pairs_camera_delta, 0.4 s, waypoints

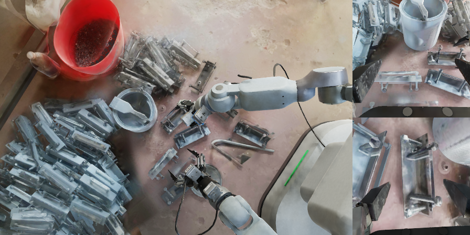R 25 -6 1453, -45 20 87, -68 -71 -19, 80. L 6 154 1268, -61 -48 64, 67 -74 8, 101. Camera 1508, 0 -10 -100

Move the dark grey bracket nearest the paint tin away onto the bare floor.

R: position x=-20 y=+10 z=+36 rotation rx=-0.2 ry=-0.1 rz=+0.1 grip=-1
